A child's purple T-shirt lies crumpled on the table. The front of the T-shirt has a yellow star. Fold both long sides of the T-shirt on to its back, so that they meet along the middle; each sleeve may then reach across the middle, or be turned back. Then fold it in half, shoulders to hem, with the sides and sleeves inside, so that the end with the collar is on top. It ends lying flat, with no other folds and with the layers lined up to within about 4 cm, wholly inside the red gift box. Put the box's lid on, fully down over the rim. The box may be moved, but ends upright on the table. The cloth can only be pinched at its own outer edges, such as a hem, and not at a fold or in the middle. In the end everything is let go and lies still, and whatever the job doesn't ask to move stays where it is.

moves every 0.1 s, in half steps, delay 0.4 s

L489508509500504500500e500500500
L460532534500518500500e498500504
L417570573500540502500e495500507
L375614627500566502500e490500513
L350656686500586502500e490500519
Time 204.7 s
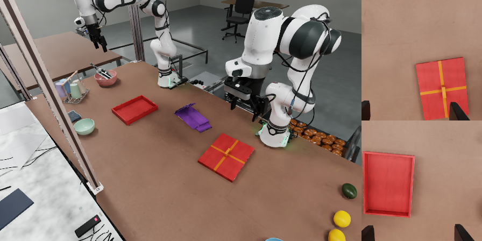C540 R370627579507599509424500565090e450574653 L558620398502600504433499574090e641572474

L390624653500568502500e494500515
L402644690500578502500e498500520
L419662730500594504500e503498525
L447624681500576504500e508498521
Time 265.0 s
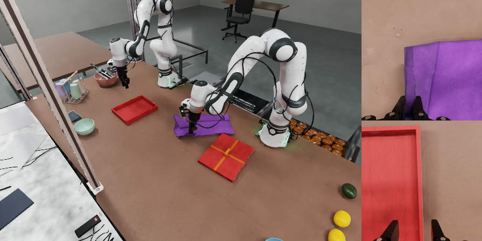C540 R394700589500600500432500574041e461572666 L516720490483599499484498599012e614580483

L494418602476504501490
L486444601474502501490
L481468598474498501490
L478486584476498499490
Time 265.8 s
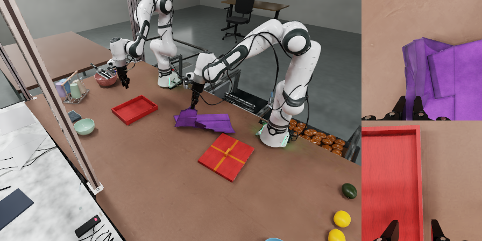C540 R394700589500600500432500574041e461572666 L519695516480597487495512599012e629574488

L464568568484496502490
L465566558486496502490
L469564547488496503490
L470558537490496503490
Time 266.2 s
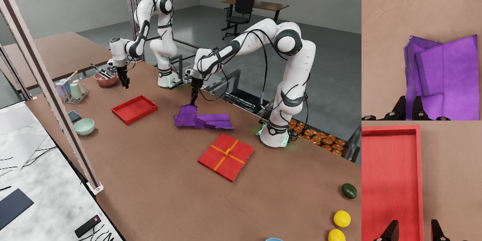C540 R394700589500600500432500574041e461572666 L519698529481595477496522597012e622577492

L471550527489496505490
L471542521491498505490
L474536517491498505490
L476530513493498505490
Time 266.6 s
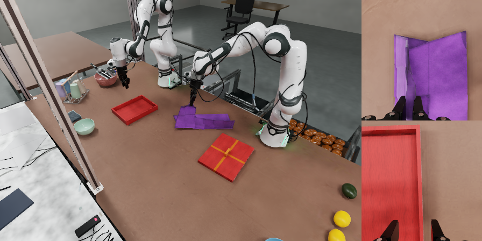C540 R394700589500600500432500574041e461572666 L518707537482595474496526597012e614581497

L477528511493496505490
L477528511493496507490
L475528511493498507490
L475530511493498507490
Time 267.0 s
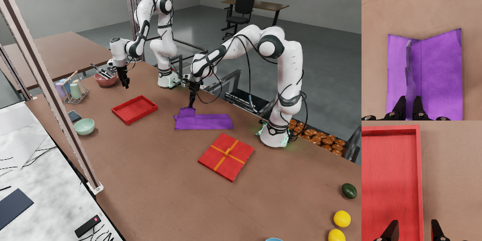C540 R394700589500600500432500574041e461572666 L517712539483595473496527596012e610584499

L475526511495498507490
L475522509495498507490
L475516507495498507490
L475514507495498507490
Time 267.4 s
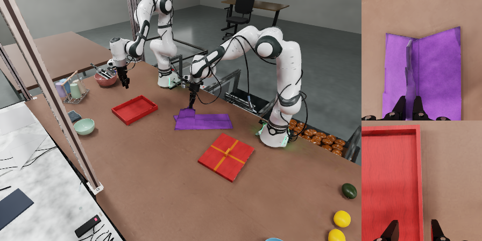C540 R394700589500600500432500574041e461572666 L517714540483595472496528596012e609584500

L475512507495498507490
L475512505495498507490
L479514506495498506490
L483512504
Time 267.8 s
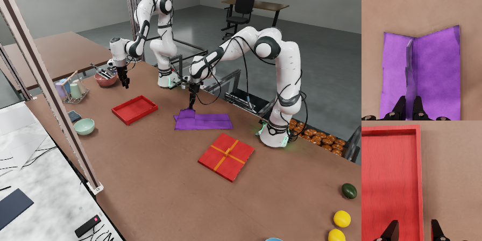C540 R394700589500600500432500574041e461572666 L517715540483594472496528596012e608585501

L490506501
L494500497
L500496496
L503494494
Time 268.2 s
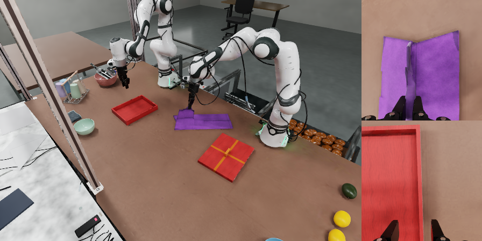C540 R394700589500600500432500574041e461572666 L515716541481593470494529595012e606586502

L504494496
L506494497
L506494497
L506494497
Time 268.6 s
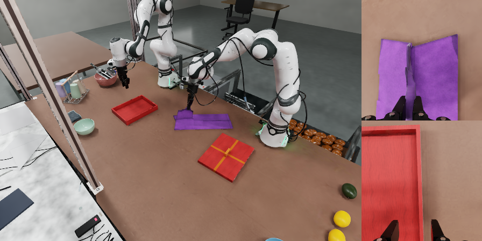C540 R394700589500600500432500574041e461572666 L514718541481593470494530595012e605588503

L506494497
L504494496
L504496498
L506498499
L506500499
L506500499
L506502501
L504500500
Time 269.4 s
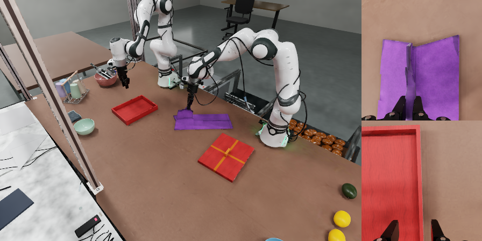C540 R394700589500600500432500574041e461572666 L513717541480593469493530595012e605587503

hold
hold
hold
hold
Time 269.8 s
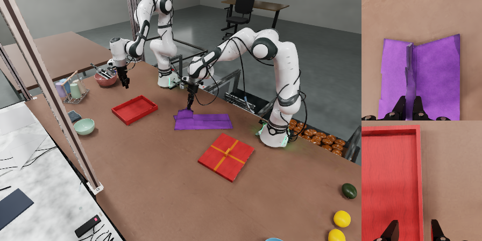C540 R394700589500600500432500574041e461572666 L514717541481593469494530595012e606587502

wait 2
L498502502502500500519
L498502502502500500519
L498502502502500500519
L498502502502500500508
hold
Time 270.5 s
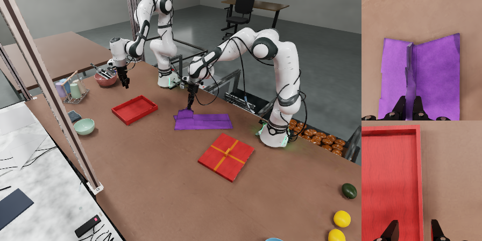C540 R394700589500600500432500574041e461572666 L514717541481593469494530595012e606587502

hold
hold
hold
hold
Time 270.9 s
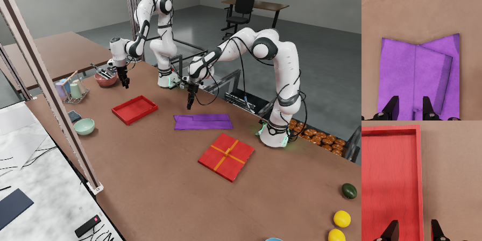C540 R394700589500600500432500574041e461572666 L514717541480593469494530595031e606587502

hold
hold
L502490500502500496500
L502478500507500495500
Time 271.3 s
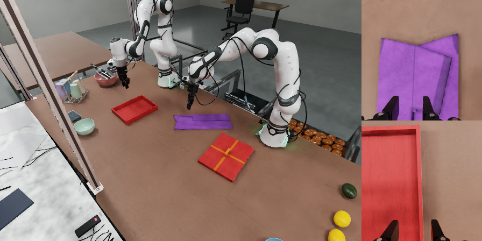C540 R394700589500600500432500574041e461572666 L514717541480593470494530595031e606587502

L500454500513504489500
L498432500520510484500
L493434493518522484500
L487446486514532485500
L488474485508542487500
L489498487506548487500
L487510490504552486500
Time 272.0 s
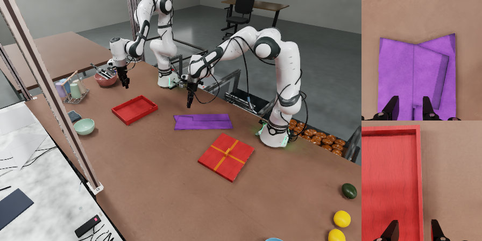C540 R394700589500600500432500574041e461572666 L513712541484596476498524597031e607585500

L485514490503554488500
L481514490503554488500
L479516492503554488500
L477518491503554488500
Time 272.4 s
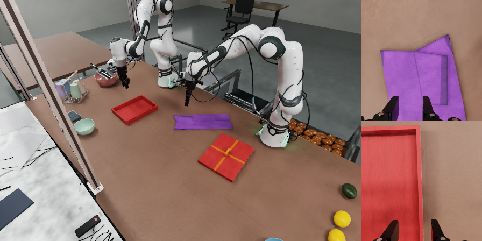C540 R394700589500600500432500574041e461572666 L510706537486597483519520596031e609583496

L475520493503554488500
L472522495505554489500
L472522497505554489500
L468520496505554489500
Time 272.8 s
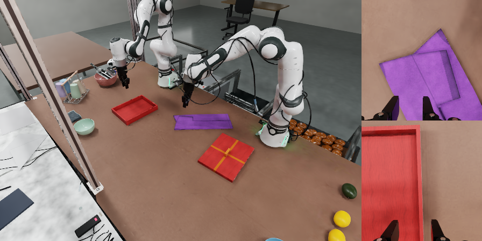C540 R394700589500600500432500574041e461572666 L507707533486598487549518585031e608583493

L466520496503554488500
L464518498503554488500
L462518500505554489500
L462520500505554489500
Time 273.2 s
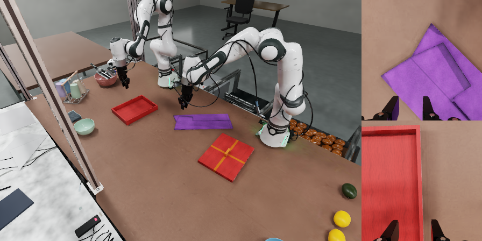C540 R394700589500600500432500574041e461572666 L505709530488599491572515568031e606584491

L462520498505554489500
L464520496504554486500
L466518496504554486500
L466518496504554486500
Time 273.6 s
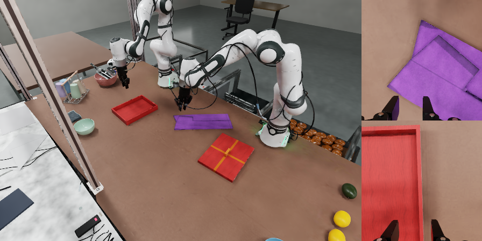C540 R394700589500600500432500574041e461572666 L502710527489599494587512548031e604585488

L468518498504550486500
L473516503503538488500
L477514505503532488500
L479514506503530488500
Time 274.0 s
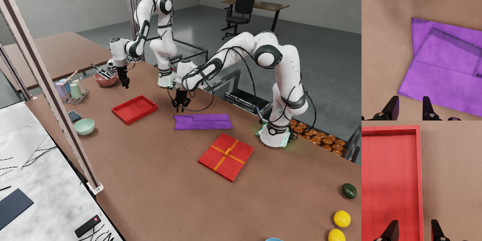C540 R394700589500600500432500574041e461572666 L498711524492600497597509521031e600588486

L479512504503532488500
L481512504503524490500
L481512504505524491500
L482514502503526490500
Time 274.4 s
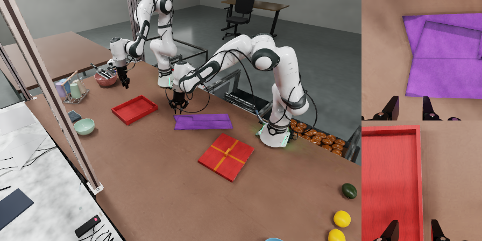C540 R394700589500600500432500574041e461572666 L495712522494600498600506501031e597590484

L485512504503520490500
L487512507503512492500
L489510509503506492500
L493510511503504492500
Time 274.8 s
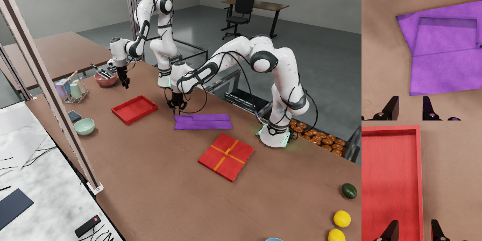C540 R394700589500600500432500574041e461572666 L493713521496600498599503487031e595592483

L493508509503502494500
L493508509503502494500
L493508509503500494500
L495506507
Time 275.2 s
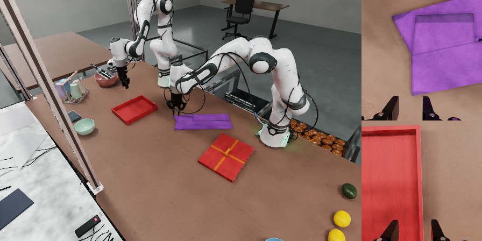C540 R394700589500600500432500574041e461572666 L492713520498600499598502481031e594593482

L495504506
hold
hold
L504496498
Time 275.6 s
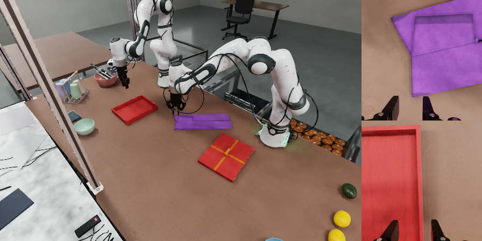C540 R394700589500600500432500574041e461572666 L492714521500600499598500480031e592594482

L504496498
L504496498
L504496498
L504496498
